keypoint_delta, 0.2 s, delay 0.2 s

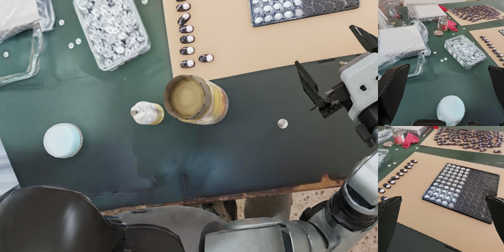R 37 604 115, -52 29 80, 85 6 53, 82. L -509 535 -50, 16 28 95, 99 -2 -16, 82. Camera 767, -27 96 1, 96 27 0

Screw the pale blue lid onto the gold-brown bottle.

L500533518487552485487533485
